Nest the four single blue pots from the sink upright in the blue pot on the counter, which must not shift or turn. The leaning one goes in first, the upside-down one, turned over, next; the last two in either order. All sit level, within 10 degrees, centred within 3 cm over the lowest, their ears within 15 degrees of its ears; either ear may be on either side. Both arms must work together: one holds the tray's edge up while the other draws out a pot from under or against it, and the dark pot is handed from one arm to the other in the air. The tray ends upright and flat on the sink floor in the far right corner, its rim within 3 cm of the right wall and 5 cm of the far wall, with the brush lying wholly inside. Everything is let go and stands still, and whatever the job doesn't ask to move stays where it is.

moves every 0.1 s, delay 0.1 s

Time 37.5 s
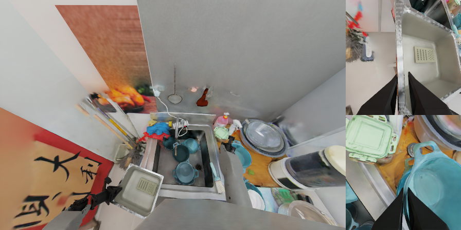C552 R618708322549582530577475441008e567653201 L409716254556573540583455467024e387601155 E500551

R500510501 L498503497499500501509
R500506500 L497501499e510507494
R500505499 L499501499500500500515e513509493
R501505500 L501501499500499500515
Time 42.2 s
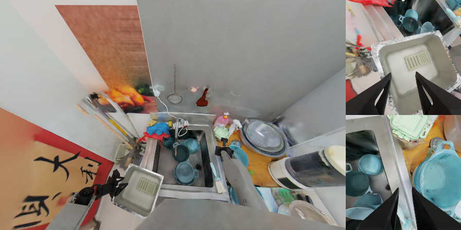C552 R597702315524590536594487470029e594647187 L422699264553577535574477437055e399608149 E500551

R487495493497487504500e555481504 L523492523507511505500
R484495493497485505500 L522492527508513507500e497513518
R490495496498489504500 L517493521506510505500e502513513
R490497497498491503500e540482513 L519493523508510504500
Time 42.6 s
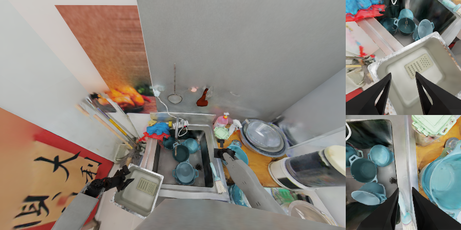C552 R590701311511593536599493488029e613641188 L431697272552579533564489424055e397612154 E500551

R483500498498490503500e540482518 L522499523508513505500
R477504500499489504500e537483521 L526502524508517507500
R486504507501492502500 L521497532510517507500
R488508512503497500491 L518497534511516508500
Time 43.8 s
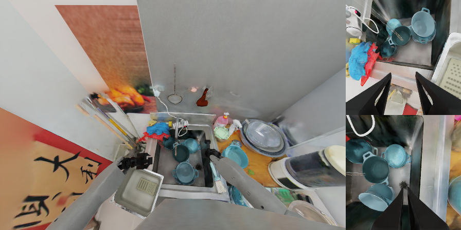C552 R568717317500591542600499501008e622638204 L457700298549583528504530405055e391623187 E500551

R488512517504502500500 L513512521509517506500
R487511513503501500493 L512514519509517506500
R486512507502500501493 L513515519509516506500
R490507503 L512515519508516506500
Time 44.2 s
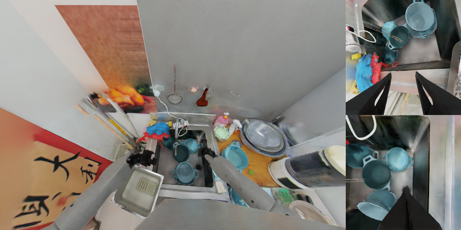C552 R564721322502589546600499499000e617641209 L462706304548584526478540411055e392627197 E500551

R496502501 L514515518508516505500
L515515518508516505500
R499499502 L514515518508516506500
L515516518508517506500
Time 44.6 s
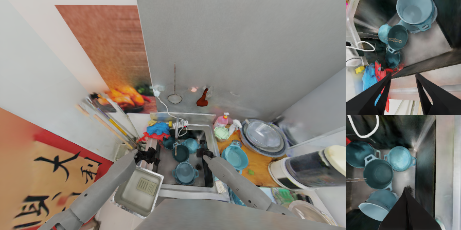C552 R562723322501589546600500499000e616642209 L467713310546585524455546424055e395630206 E500551

L515516518509517505500
L515519518508516505500
L516522516508516505500
L518525515507517505500
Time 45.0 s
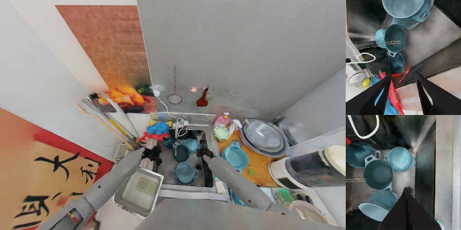C552 R562723322501589546600500499000e616642209 L473721315544587523435549442055e399633215 E500551

L519528514507517505500
L512517511504510502500
L512517510504509502500
L514523510505512503500
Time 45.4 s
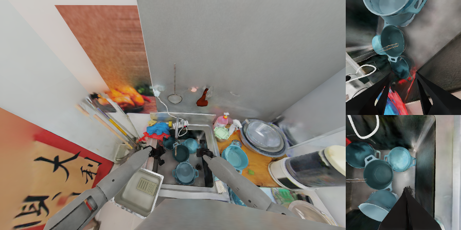C552 R562723322501589546600500499000e616642209 L479730320544587522422549461055e406637223 E500551

L508524507504510505500
L515521509504510502500
L517522511505513502500
L511522510504511504500
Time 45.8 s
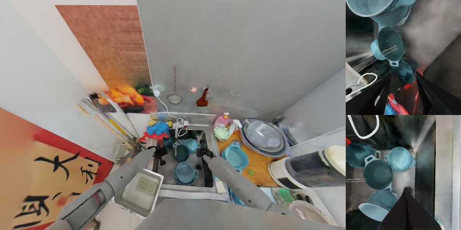C552 R562723322501589546600500499000e616642209 L483740322543588521415547477055e411639229 E500551

L512516509503508503500
L511514507503508502500
L507515506503508502500
L507512505502506501500
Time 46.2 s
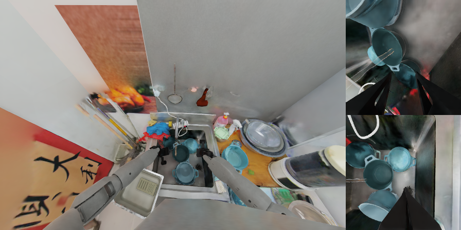C552 R562723322501589546600500499000e616642209 L487748324542589519411544490055e417640236 E500551

L503506503501503501500
L503504503501502501500
Re496502497 L503506502501503501500
Re496502497 L504507502501503501500
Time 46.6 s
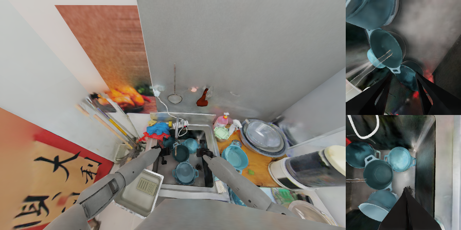C552 R562723322501589546600499499000e615642209 L488750326542589519410543496055e419640239 E500551

L505506502501503501500
R499502497 L505506503501503500500
R500501498 L504506502501503501500
L502504502
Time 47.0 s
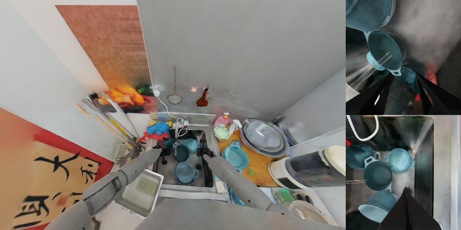C552 R562722323501588547600499499000e615642209 L490753326541589519409542500055e422641241 E500551

L502501501
hold
hold
hold
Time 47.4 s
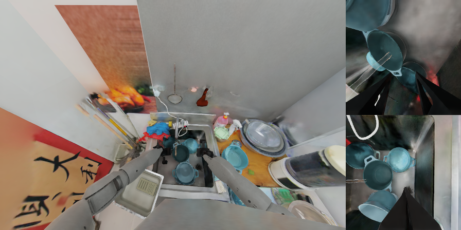C552 R562723323501589546600499499000e615642209 L491754327541589519409542501055e423641242 E500551

L503510501
L508519503
L513528504
L519528505
L515518504
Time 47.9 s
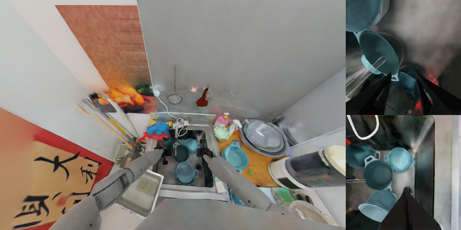C552 R562723322501589546600499499000e615642209 L492762327541590518409541501055e430642245 E500551

L512514505
L509515506
L502518505
L505514503
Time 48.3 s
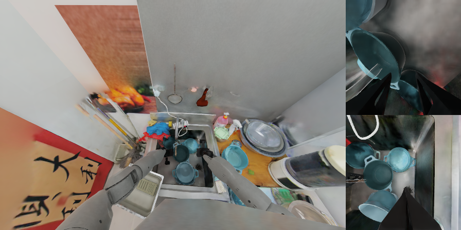C552 R562723322501589546600499499000e615642209 L495769329541589518409541501055e441643250 E500551

L507510503
L507508504
L504505503
L502505503
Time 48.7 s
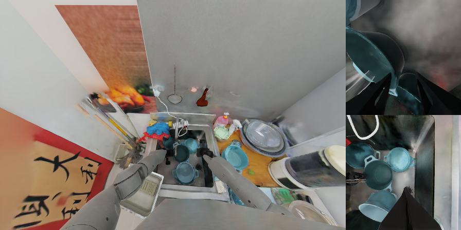C552 R562723322501589546600499499000e615642209 L497774330541589518409542501055e449643253 E500551

L503506502
L500506502
L504502501499500500493
L503501501498499501493
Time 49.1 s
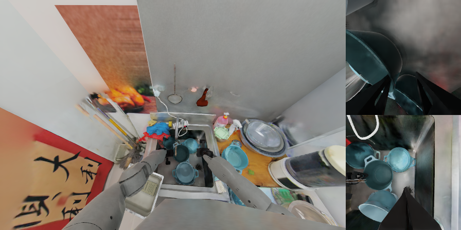C552 R562723322501589546600499499000e615642209 L497776330541590518409541501054e454643255 E500551

L502500501498499501484
L502499500498498501489
L500500500498498501483
L499500500498498501490
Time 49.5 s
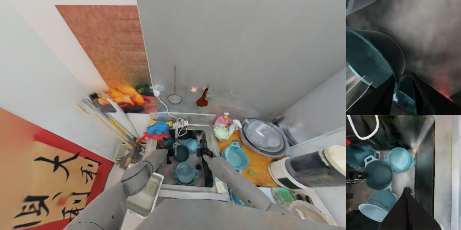C552 R562723322501589546600499499000e615642209 L499776331539590517408540499034e456642256 E500551

L499500499497498502484
L498501499497498502490
L497501499498498502486
L494502499498498503492
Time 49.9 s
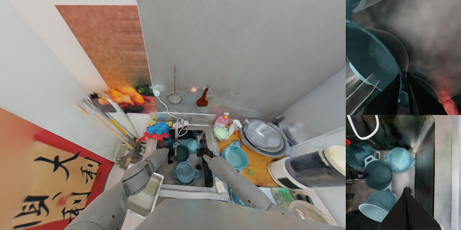C552 R562723322501589546600499499000e615642209 L501775331539591515408540496015e457642257 E500551

L494502499498499502486
L495501500498499502487
L495501499499499501488
L496501499
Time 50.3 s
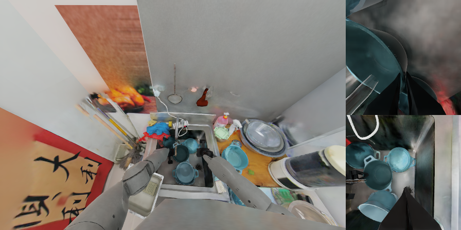C552 R562723322501589546600499499000e615642209 L501775330537592514408538494013e458642257 E500551

L495501500
L497500501
L497501499
L497501500
L498501500
L498500500
hold
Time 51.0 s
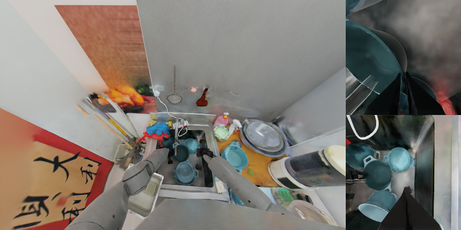C552 R562723322501589546600499499000e615642209 L500775330537592514408538494012e458642257 E500551

hold
hold
hold
L498500498500498501490
L498500496500496501490
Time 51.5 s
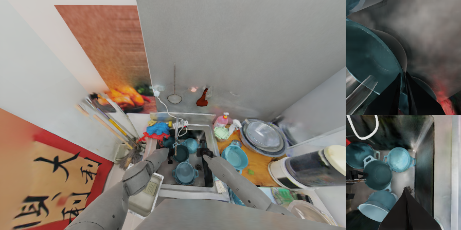C552 R562723322501589546600499499000e615642209 L500775330536592514408537493012e457642256 E500551

L498499494501493502490
L498499492501492502490
L499497492501491501490
L501496492501491500490
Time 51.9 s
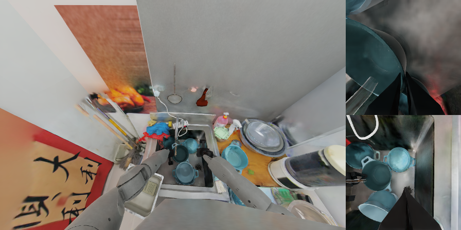C552 R562723322501589546600499499000e615642209 L499775328532593518407534485011e452644251 E500551

L502493493500491498490
L504491494499491497490
L504487497498493496490
L504483500497494495490
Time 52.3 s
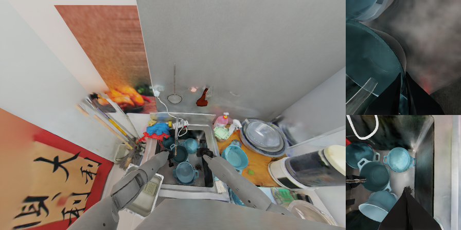C552 R562723322501589546600499499000e615642209 L497774324529594519409533474011e447646244 E500551

L503479502496495495490
L503477504497496495490
L505474504498497495490
L506472503498497495490
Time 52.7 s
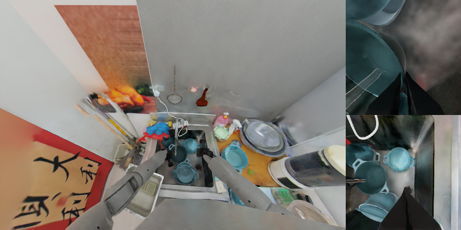C552 R562723322501589546600499499000e615642209 L494768322530594514412533466011e440647240 E500551

L508468500499495497490
L510465496499495498490
L513463490500494500490
L514463485500494501491
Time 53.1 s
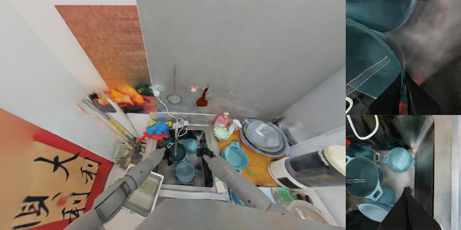C552 R562723322501589546600499499000e615642209 L492756322529595513414532459010e433646234 E500551

L513462483500495502491
L512462481500497503491
L507461487502498504491
L504460490502500504491
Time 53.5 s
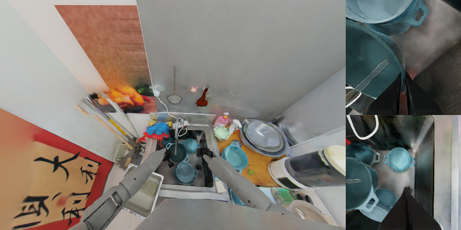C552 R562723322501589546600499499000e615642209 L492744314521597513415524454010e426646225 E500551

L498459495503501504491
L495460496503502505491
L492464498503505505491
L490467502504508505491
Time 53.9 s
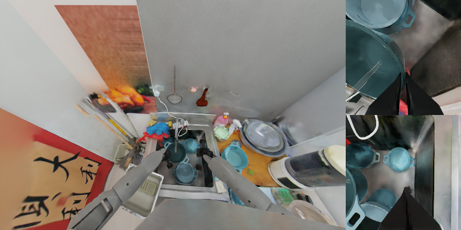C552 R562723322501589546600499499000e615642209 L487730311511598514412517456010e418643221 E500551

L485471508505511504491e473486509
L480473513505513505491e471484513
L475473519506513505491
L475472521506513505491
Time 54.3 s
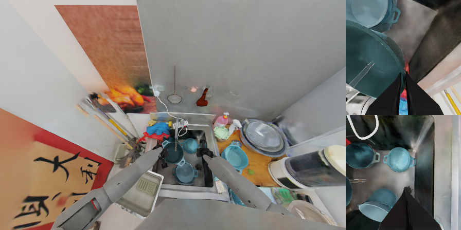C552 R562723322501589546600499499000e615642209 L478721313506598516405510472010e408638224 E500551

L479474518506514504491
L481476516505514504491
L486480512504511503491
L489482511504509502491
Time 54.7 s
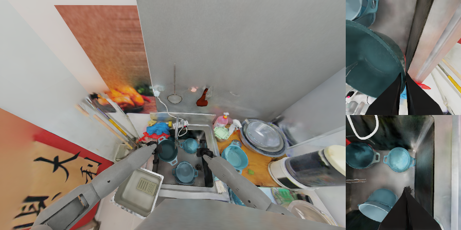C552 R562723322501589546600499499000e615642209 L465712319501598522401503490010e398631227 E500551

L499489507503505500491
L507493503
L513497501
L515498500
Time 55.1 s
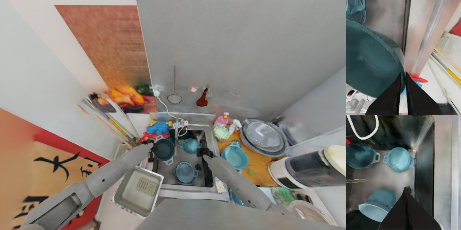C552 R562723322501589546600499499000e615642209 L460709322498597524400499496010e394627229 E500551

L514497500501500497491
L513497500e501500504
L510497500
L505498502
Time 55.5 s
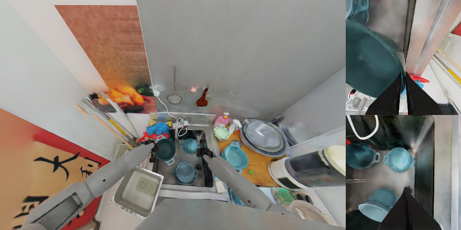C552 R562723322501589546600499499000e615642209 L463709321500597524400501496010e394628229 E500551

L501499502
hold
hold
hold
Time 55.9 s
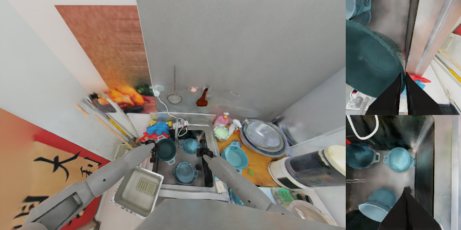C552 R562723322501589546600499499000e614643209 L464709322501597525400502496010e394628229 E500551

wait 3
R492511507
R484521515
R485516514
R482512517
R482517520502500500500
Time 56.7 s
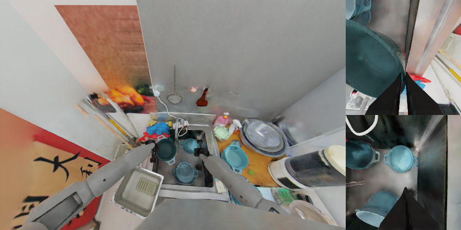C552 R557729325501589545600499499000e608645213 L464709322501597525400502496010e394628230 E500551

R483525523
R484516517
R482514517502500501500
R481518520
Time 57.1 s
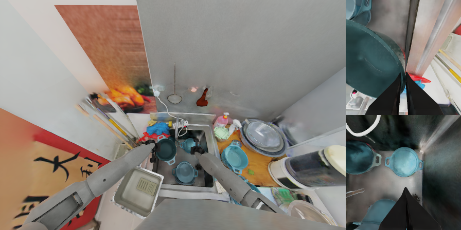C552 R551737332501588547600499499000e601647220 L464709322501597525400502496010e394628230 E500551

R482526520
R483516517
R481514518502500501500
R481519520
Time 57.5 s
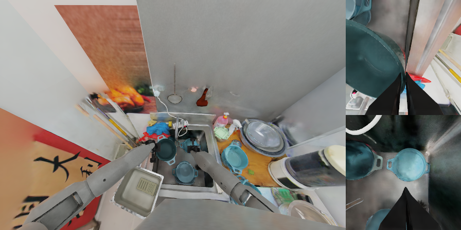C552 R546746338501588548600499499000e592648228 L464709322501597525400502496010e394628230 E500551

R483526521
R485515517
R480513519502500500500
R479518521
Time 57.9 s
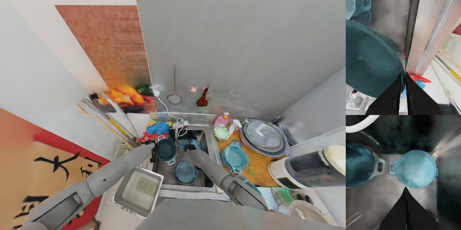C552 R540754344501587549600499499000e581648237 L464709322501597525400502496010e394628230 E500551

R482525521
R476522525
R475519528
R482511523
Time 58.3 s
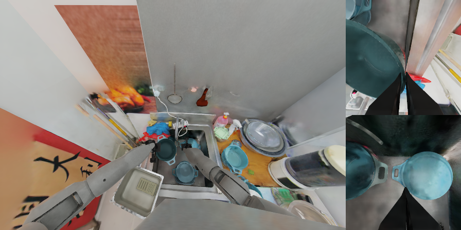C552 R534764350502587549600499498000e566645249 L464709322501597525400502496010e394628230 E500551

R486513522e452485539
R489518521
R493521518
R499522515e483517517 L499504500
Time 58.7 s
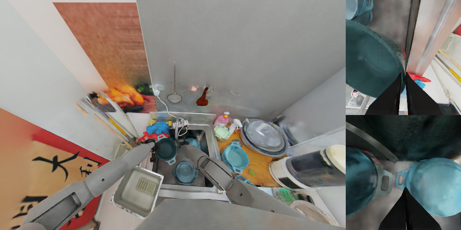C551 R530765359502587549600499498000e549635265 L464703325502597525400503496010e392625233 E500551

R505521511 L500504498
R513522506
R515521502 L500498500
R513520502 L500496501
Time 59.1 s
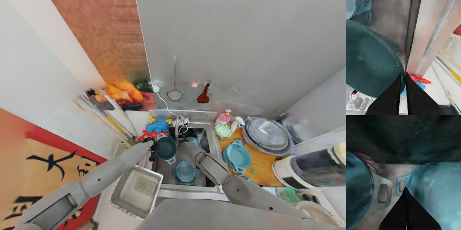C552 R526765358501586550600499499000e543634264 L461699319501597525400502496010e389626227 E500551

R509517501 L499496500
R507514500 L500497500
R506509501
R507506501
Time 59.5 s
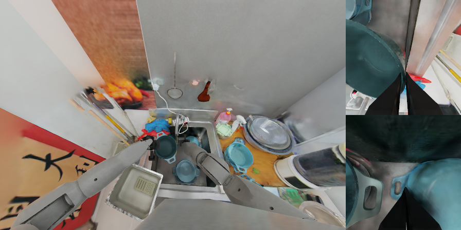C551 R530765362501587550600500500000e546633268 L462694323501597525400502496010e389624231 E500551

R509503501 L501497500
R511502501 L500498500
R512502500
R513502501e520511491
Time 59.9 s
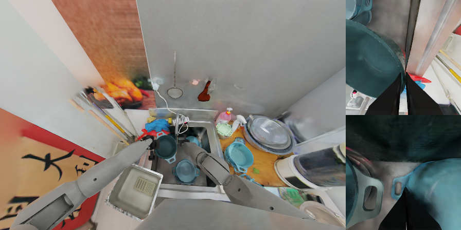C551 R529764362499587550600501500000e546634268 L462692323501597525400502496010e388624231 E500551

R516502501e521511491
R518504499
R517504499
R518503500
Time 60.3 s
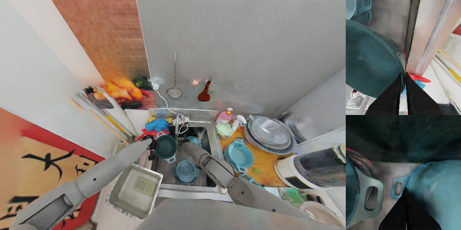C551 R529764363498586550600502501000e551636266 L462692323501597525400502496010e388623231 E500551

R519503500501502497500
R519504500501502497500
R518504500500502497500e506500502
R518504500500502497500
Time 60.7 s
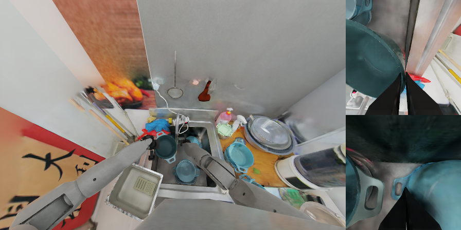C551 R530764362498586551600502501000e552637264 L462692323501597525400502496010e388623231 E500551

R519504499500501497500
R518504500
R518504500500502497500e502499503
R517504499499502497500
